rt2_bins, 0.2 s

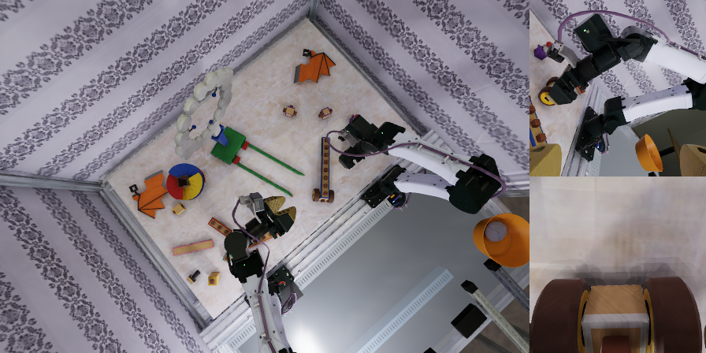R 183 -287 41, 1 0 -100, 2 -100 0, 92. L 214 60 267, -5 -100 -3, -53 0 84, 66. Camera 259 98 950, 9 -6 -99, -65 -76 -1

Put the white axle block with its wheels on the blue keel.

0 128 128 124 128 128 128 9 128 128 128 128 128 128 78
